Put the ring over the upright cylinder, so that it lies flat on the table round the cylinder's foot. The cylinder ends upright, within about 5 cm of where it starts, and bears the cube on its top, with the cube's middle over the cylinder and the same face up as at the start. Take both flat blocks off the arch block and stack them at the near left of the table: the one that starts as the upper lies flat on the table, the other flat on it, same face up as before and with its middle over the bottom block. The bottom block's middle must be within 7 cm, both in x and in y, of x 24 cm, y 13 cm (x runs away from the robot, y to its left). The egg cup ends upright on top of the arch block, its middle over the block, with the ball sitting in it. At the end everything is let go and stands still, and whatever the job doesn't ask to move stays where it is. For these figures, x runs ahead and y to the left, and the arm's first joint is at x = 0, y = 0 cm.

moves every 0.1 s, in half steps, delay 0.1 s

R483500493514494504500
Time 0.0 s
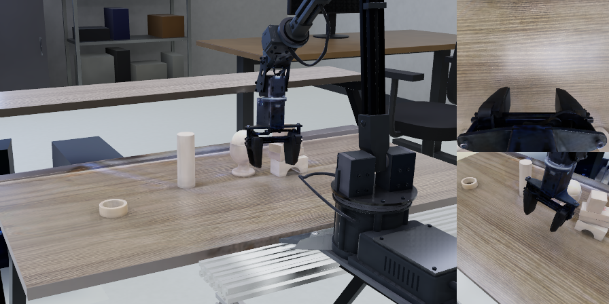C516 R518573487499599486408494461052

R467502484526488508500
R460500476529482509500
R462500475529480509500
R462502475527482512500
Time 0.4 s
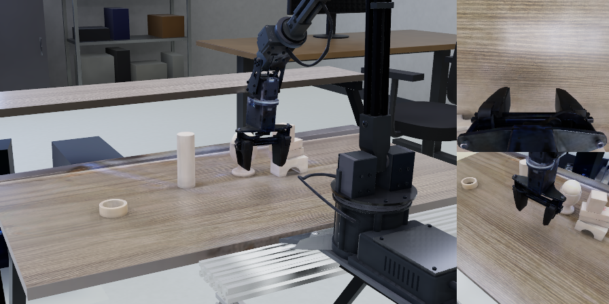C516 R512573485493600505412496452052

R459502474527482512500
R459502474525482512500
R459504474525480512500
R459506474522480514500
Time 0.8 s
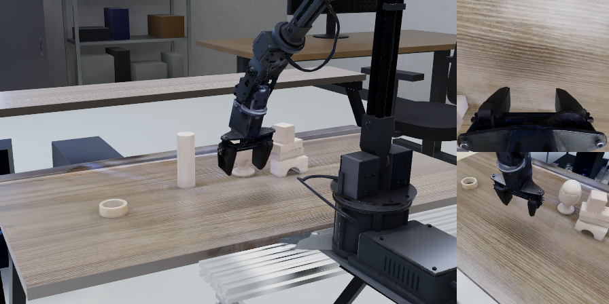C516 R504573482481595525419499441052

R457506473522480516500
R457510468520480516500
R457514466518480515500
R455512469516480516500
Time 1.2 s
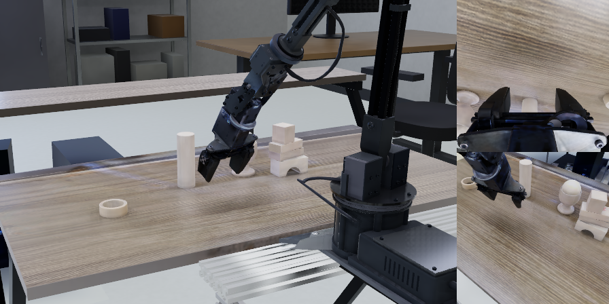C516 R495574478465585539427501431052

R453510468517478518500
R452512466517478518500
R452514464515478518500
R451516462513478519500
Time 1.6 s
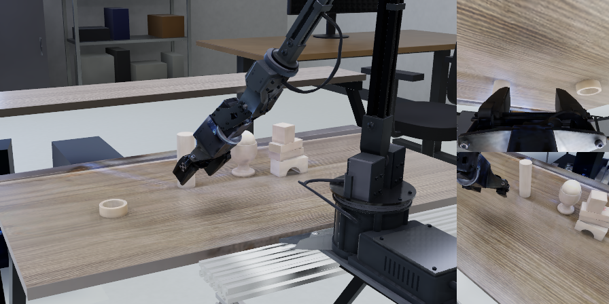C516 R484573473445570545438502422052

R449516463513478519500
R448516465512480521500
R450514471509482520500
R465514478504488511500
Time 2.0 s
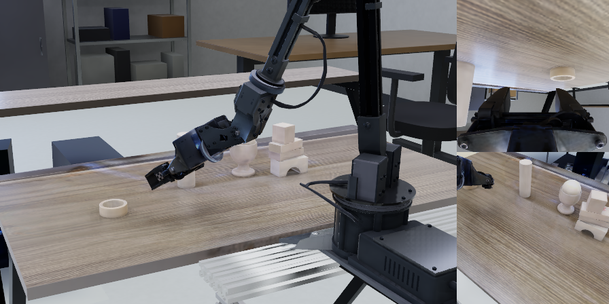C516 R474572468428553545448502415052

R470514481503490509500
R471512483504490511500
R474512486503492509500
R476512487501494508500
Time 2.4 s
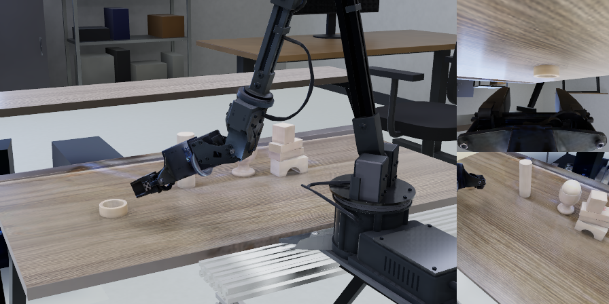C516 R468574465421543542454502411052

R482510489500494506500
R483512493500496506500
R484512495500496506500
R483514493500496506500
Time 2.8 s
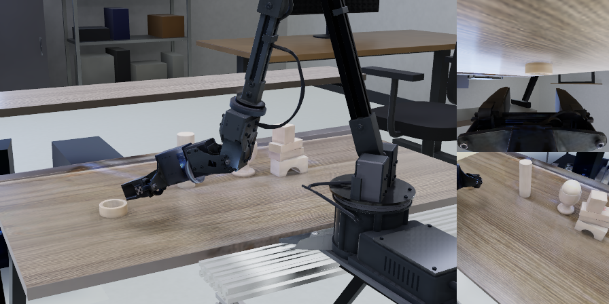C516 R465574464417537541456501410052

R483512493500496506500
R488512496
R493510498
R495508498
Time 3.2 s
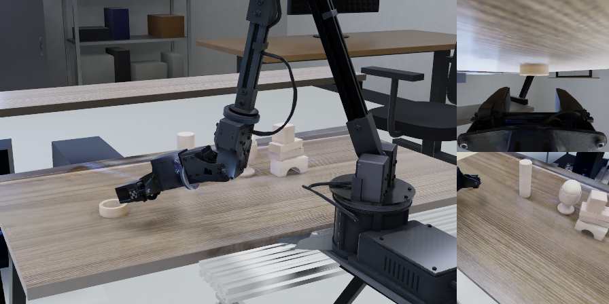C516 R463575463415533540457501409052

R495508498
R495506498
R497506497
R497504499
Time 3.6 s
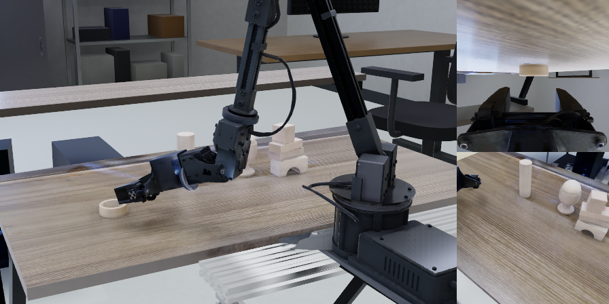C516 R463575463414533540458500409052

R497504499
hold
hold
hold
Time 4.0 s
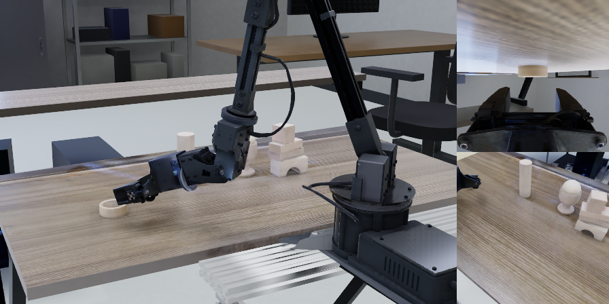C516 R462575463414533540458500409052

hold
R487510505
R480520509499500498500
R480526509
R486518507499500496500
R487514506
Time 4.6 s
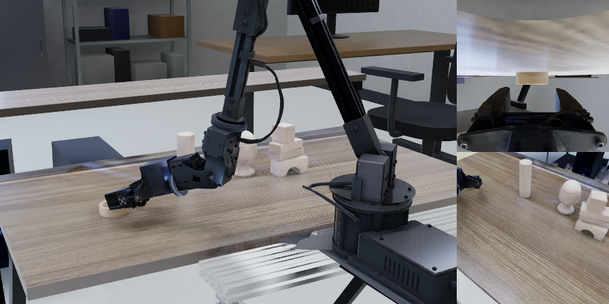C516 R459578464414533540458500409052

R487510506
R489512506
R489510506
R491508503
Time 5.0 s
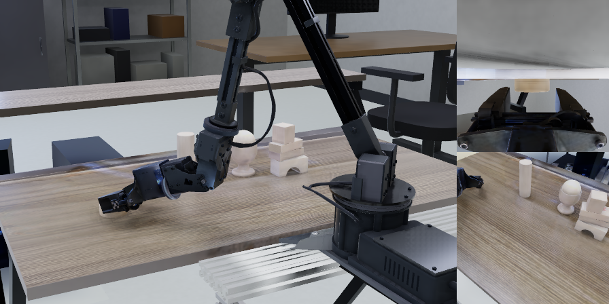C516 R456580466414533539458500409052

R492508503
R493508505
R497506503499500498495
R499504503500500500495
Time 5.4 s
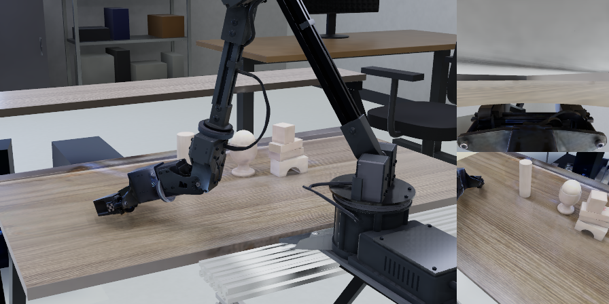C516 R454581466414534539458500409051

hold
hold
hold
hold
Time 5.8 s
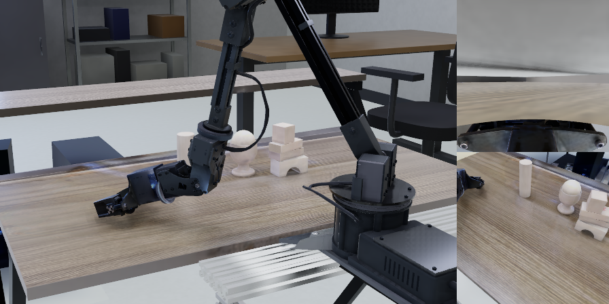C516 R454582466414534539459500409048

R501500502500500500485
R501500502500500500485
R501500502500502500492
R502500499499500498493
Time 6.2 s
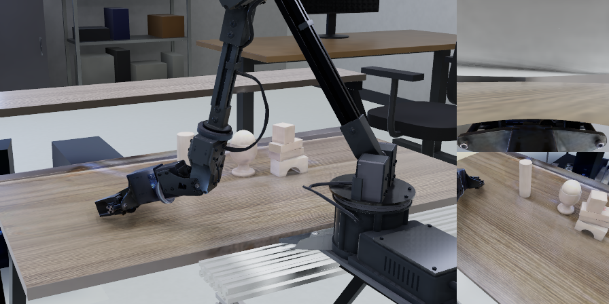C516 R454582466414534539459500409041

R503500501499500498493
R501500502500502500493
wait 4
R506470504500504500490
R512442511501506497490
R515412520499514498490
R521398524497520497490
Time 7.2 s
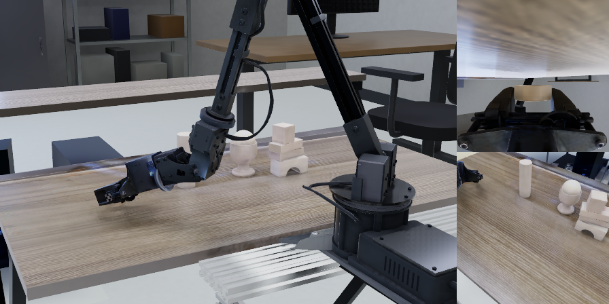C516 R454575467416537540457500410041

R527398541498524501490
R532400557498528501490
R540430567497526499490
R542452566498522501490
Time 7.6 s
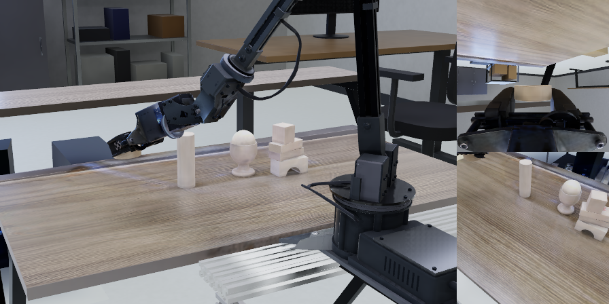C516 R460559474425542551443499418041

R542472562499520496490
R542478562499518496490
R546484565497520497490
R547488562499518496490
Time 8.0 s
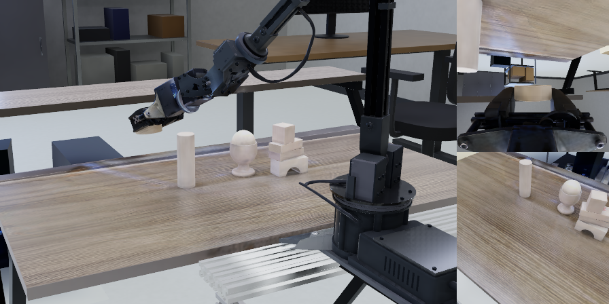C516 R468554485433546559433499425041

R542498553499514496490
R534504543499512496490
R529508536497512497490
R524506528497508497490
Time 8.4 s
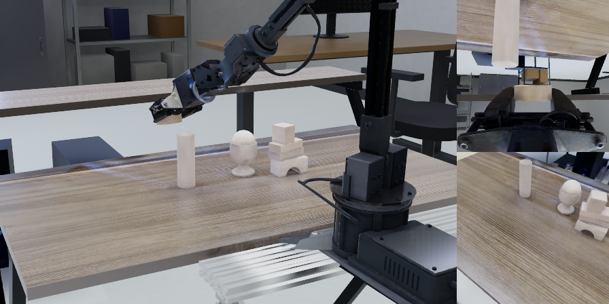C516 R475553494440548564427499431041

R520508523499506496490
R517506518499506498490
R512510511
R511512507
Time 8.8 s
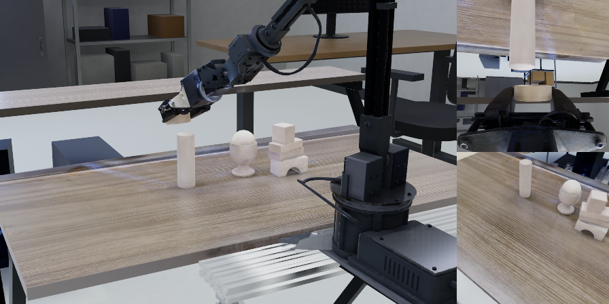C516 R478554497442549565425500434041

R512516504
R515514506
R514516504499502498490
R511512502
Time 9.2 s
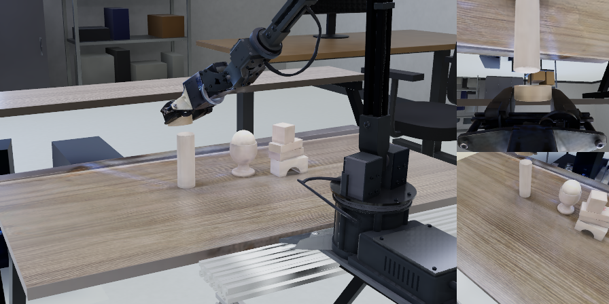C516 R478556498442549565425500434041

R509510501
R506506500
R506506500
R506506500
R506506500
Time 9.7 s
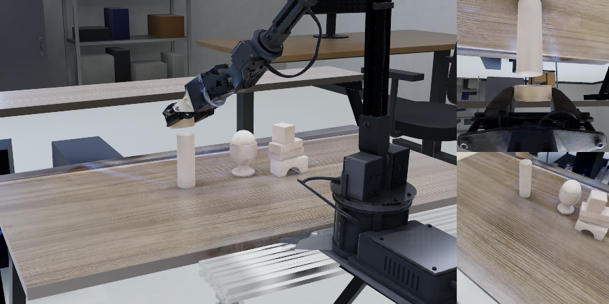C516 R479556499443550565424500434041

R504504501
hold
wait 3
R500502500
R501506502
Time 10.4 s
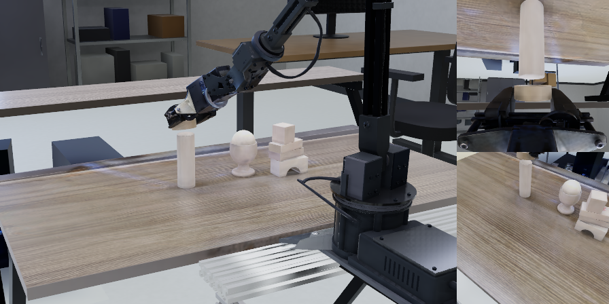C516 R480557499443550566424500435041

R501508502
R502510499
R501510497
R501510497
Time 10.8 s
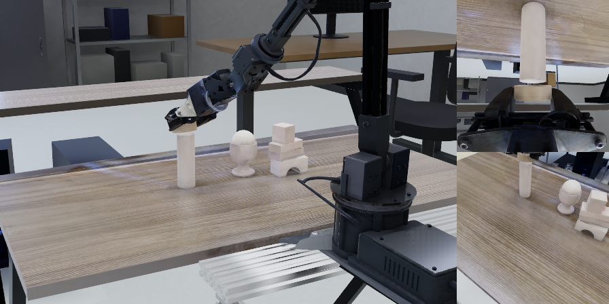C516 R480558499443550566425501434041

R502510499
R502510499501502504490
R502510499504500505490
R504514499506502506490
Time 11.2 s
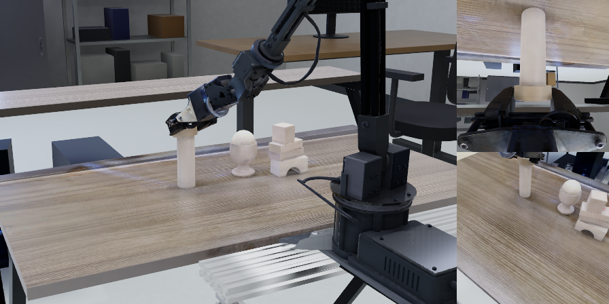C516 R480560499443548566425500434041

R502514499506502506490
R501516497506500506490
R501516497509500507490
R502516499509502507490
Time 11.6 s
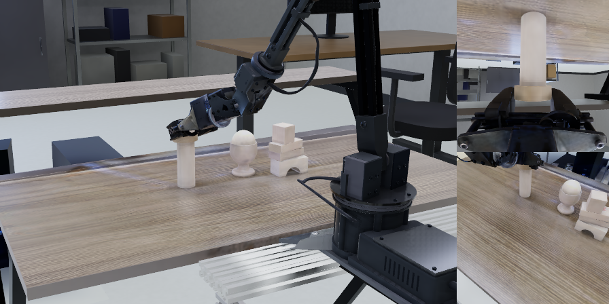C516 R480562499440540569424500434041

R502514499
R502514499
R501514497503500501490
R502510499
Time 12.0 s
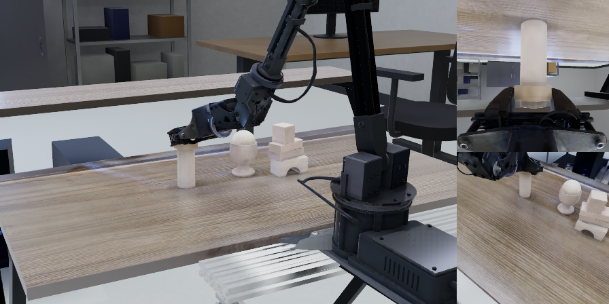C516 R480565499439536571424500435041

R502514499
R500512500
R501510502
R497510499
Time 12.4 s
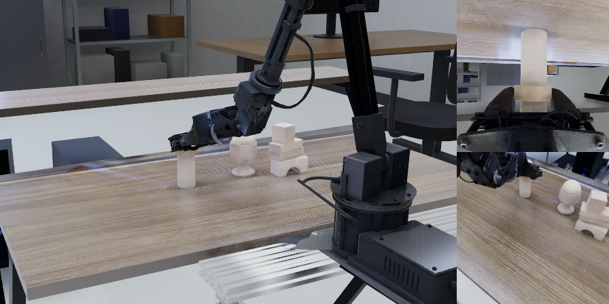C516 R481567499439536571424500435041

R494512496
R494512494500498500490
R492512496
R491508503501498502490
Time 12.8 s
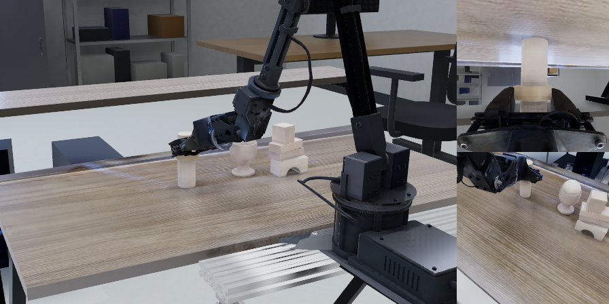C516 R481569499440536571424500435041

R492512503
R496514499
R496508499
R496508499
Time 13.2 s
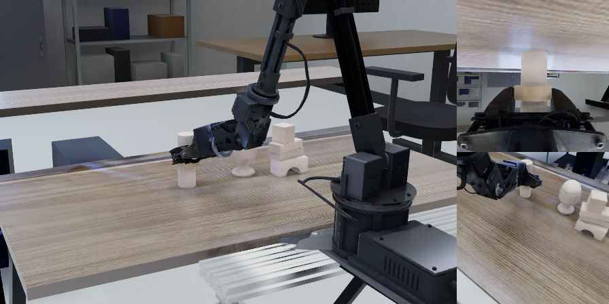C516 R481573499440536571424500435041

R494510500
R493510498
R494510500
R494510500
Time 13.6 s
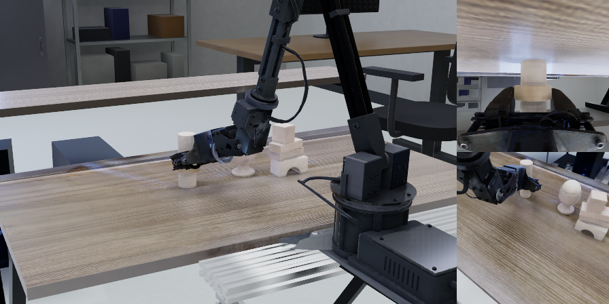C516 R481575498440537571424501435041

R494506502
R494506502
R494508502
R494508500
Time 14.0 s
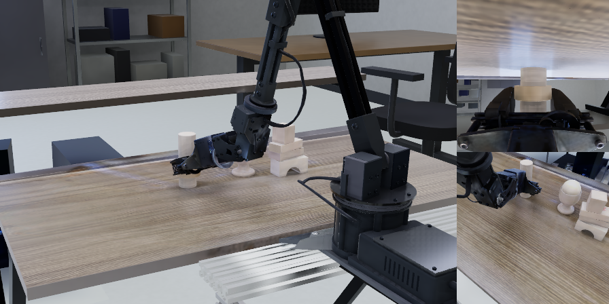C516 R481577498440537571424501435041

R494510500
R492510503
R492508503
R494508500
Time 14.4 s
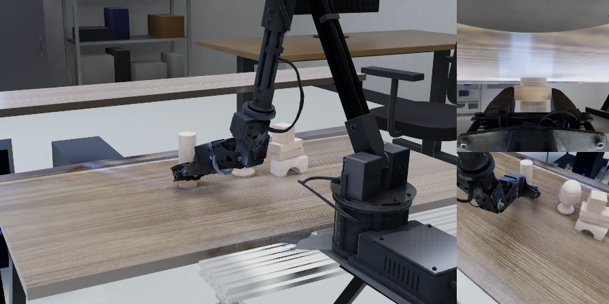C516 R481580498440537571424501435041

R494510500
R494508500
R492502503
R492500501
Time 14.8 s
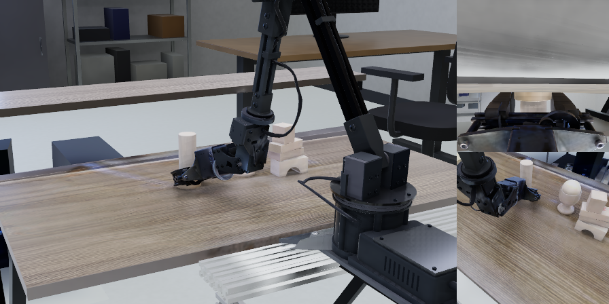C516 R481581498440537571424501435041

R494498500
R494498500
R494498500
R496498499
R496498499
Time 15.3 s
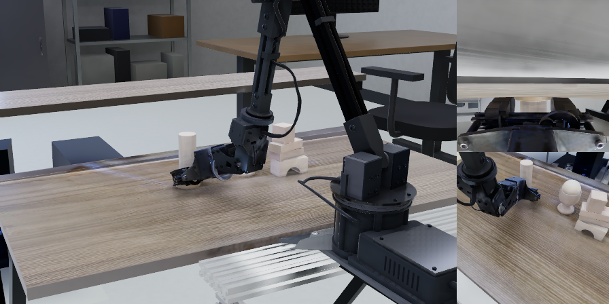C516 R481581499440536571424501435041

hold
hold
hold
hold
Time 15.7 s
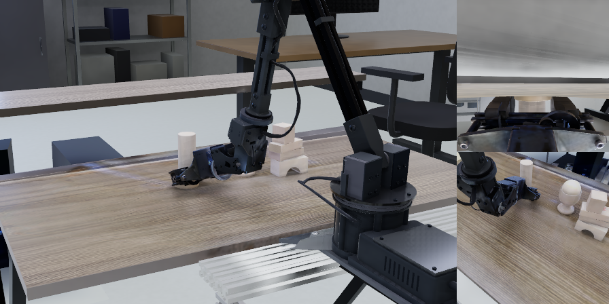C516 R481581498439536571424501435041

R500500500500502500514
R500500500500500500512
R500500500500500500509
hold
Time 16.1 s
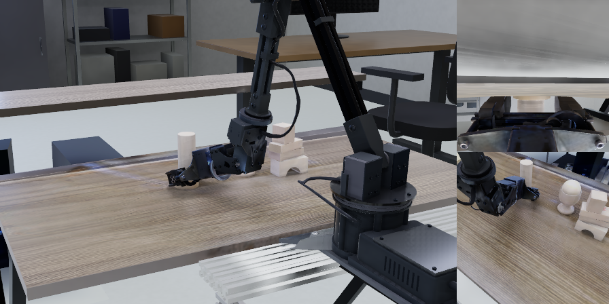C516 R480581498439536571425501434051

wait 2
R521484482494500489500
R543466464488498479500
R560444458491498474500
R567438462490500472500
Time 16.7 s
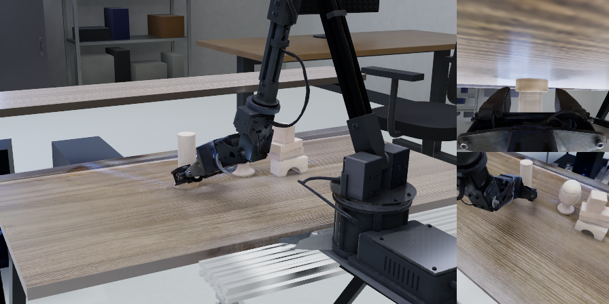C516 R484579493442546567426504433051

R571444480490506470500
R573450496490508472500
R549466502495508485500
R549466515495510485500
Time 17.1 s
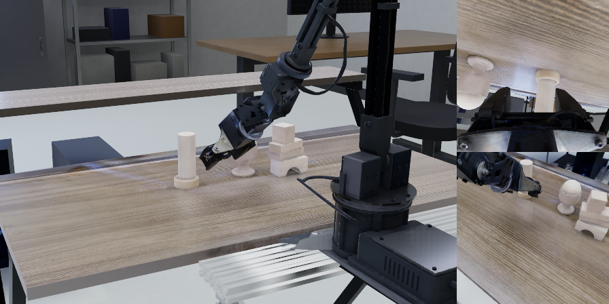C516 R497570489454563563427514433051

R560464521485512475500
R567452536483514476500
R563450542484514478500
R541470528492510488500
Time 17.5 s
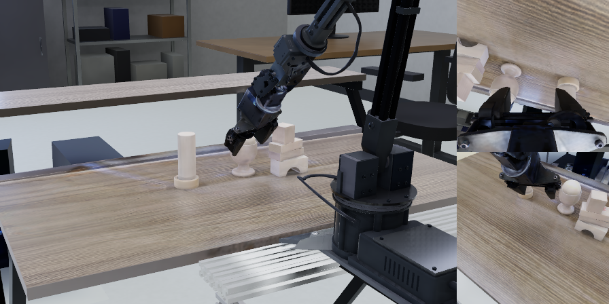C516 R508565492471578555426518435051

R537478527487508487495
R546482530474506479495
R549478542469506479500
R547482545468506481500
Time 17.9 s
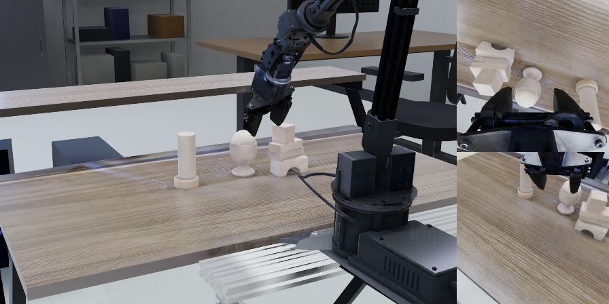C516 R515559498482588545425518436047

R539488546469504483500
R534496543470502487500
R523502530480500490500
R517504526483500493500
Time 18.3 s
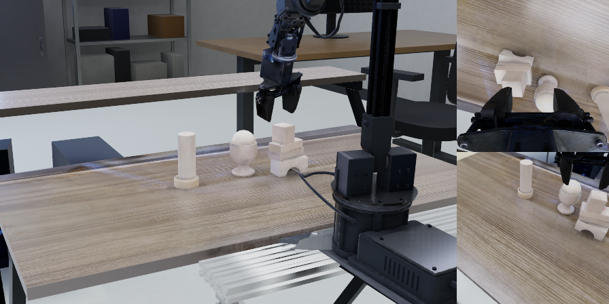C516 R521556506492596526426512433047

R514504523481498494500
R515504525484498495500
R513506519485500494500
R512506515490500495500
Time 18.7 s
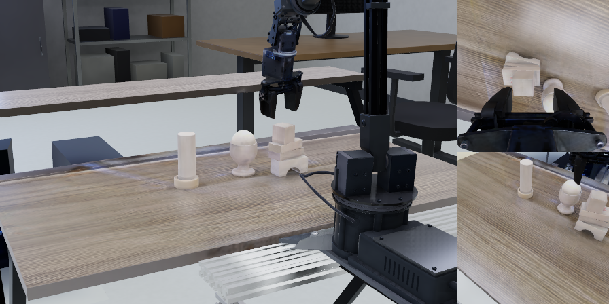C516 R522556510496599514428507431047

R510508511488498496500
R512512511484498495500
R512514511482498496500
R511512509486498496500
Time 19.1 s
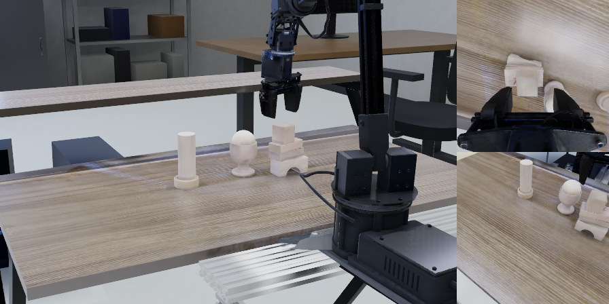C516 R523558512498600504429502429047

R510506505493500498500
R508502504
R507500502
R508500499
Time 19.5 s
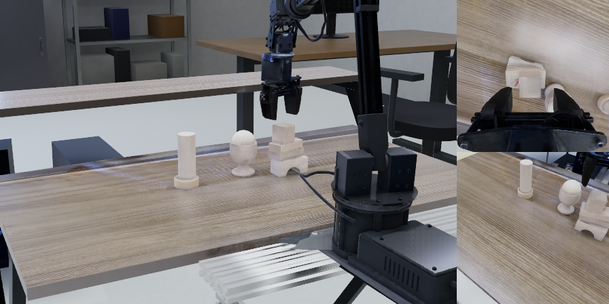C516 R523559513499600500430499429047

R508502499
R507500502
R506500500
hold
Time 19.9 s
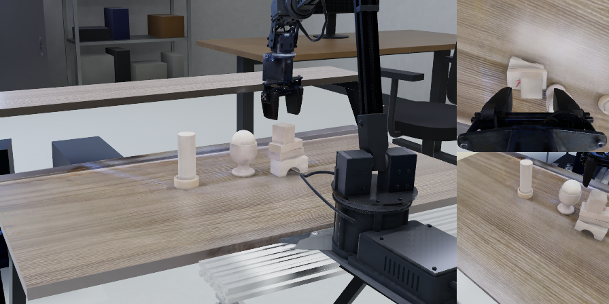C516 R524559513499600500430499429047

hold
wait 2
R501522497
R501544496500498500500
R501548496
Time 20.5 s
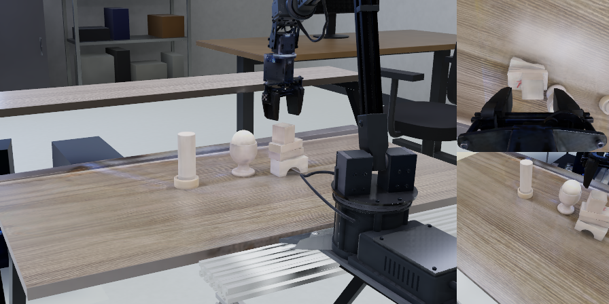C516 R524560514499600501430500429047

R502540495
R501526497
R501520497
R501512497
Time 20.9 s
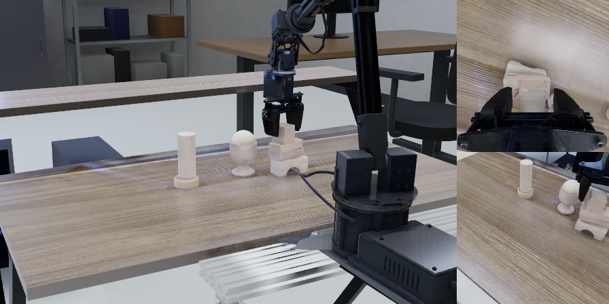C516 R524567513499600500430499428047

R501506497
R499504498500500500474
R499504498500500500474
R499504498500500500486
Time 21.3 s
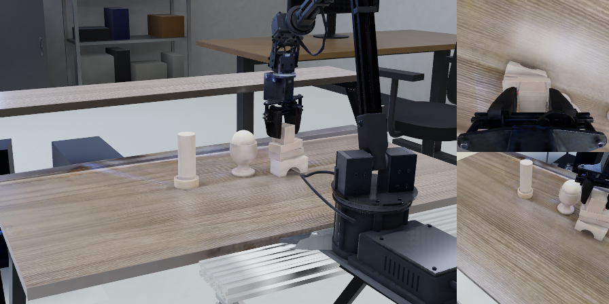C516 R524567513499600500430499428032

R499504498500500500493
R499504498500500500493
R499502498500500500493
R494468500503502501490
R487432500503504501490
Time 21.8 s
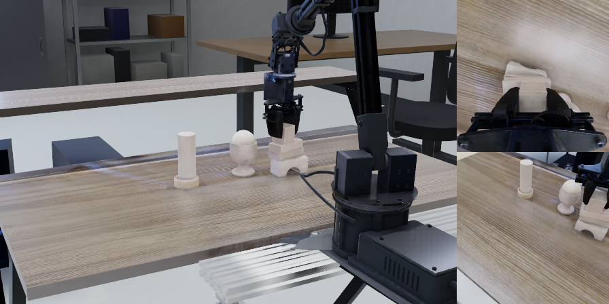C516 R524567513499600500430499428029

R468426494503518501504
R452430491507530502500
R433454479504530501490
R423470474503528501490
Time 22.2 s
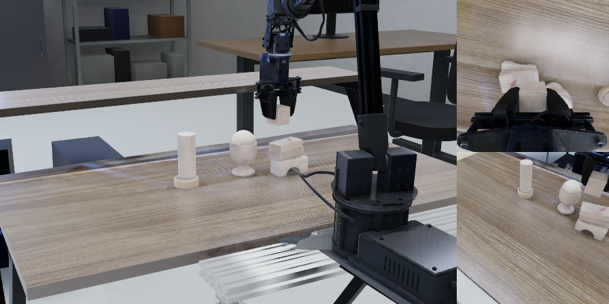C516 R520558511499600499419499442029

R445480483503514501504
R447488482500514500500
R435492478500528500490
R445494481500516500490
